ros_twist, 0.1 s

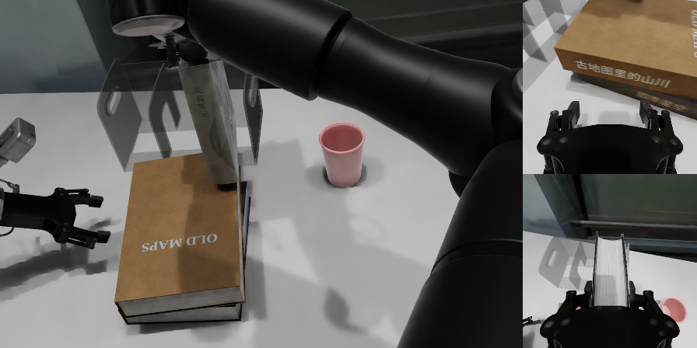R 580 4 296, 72 14 -68, 19 -98 -1, 39. L 480 190 59, 36 -71 -60, -90 -44 0, 67. Camera -12 -214 675, 67 19 -71, 12 -98 -15

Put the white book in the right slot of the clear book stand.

right_twist: {linear: {x: 0.162, y: 0.015, z: 0.012}, angular: {x: -0.02, y: -0.05, z: -0.26}}
right_gripper: {position: 0.000}
left_twist: {linear: {x: 0.000, y: 0.000, z: 0.000}, angular: {x: 0.00, y: 0.00, z: 0.00}}
left_gripper: {position: 0.067}
